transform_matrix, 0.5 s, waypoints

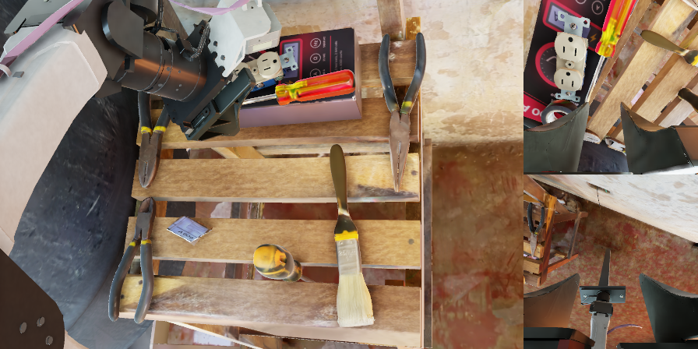R 271 -349 315, 44 0 -90, -1 -100 -1, 87. L 333 153 101, 3 -42 -91, -98 -18 5, 44. Camera 6 12 685, 37 19 -91, -25 -92 -29
right matrix: 0.896 -0.005 0.444 0.271 -0.008 -1.000 0.005 -0.349 0.444 -0.008 -0.896 0.315; gripper: 0.087
left matrix: 0.186 -0.982 0.033 0.333 -0.888 -0.182 -0.422 0.153 0.421 0.049 -0.906 0.101; gripper: 0.044

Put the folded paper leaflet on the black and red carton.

right matrix: 0.896 -0.005 0.445 0.271 -0.008 -1.000 0.005 -0.349 0.445 -0.008 -0.896 0.316
left matrix: 0.668 -0.727 0.156 0.234 -0.703 -0.686 -0.185 0.262 0.242 0.014 -0.970 0.057
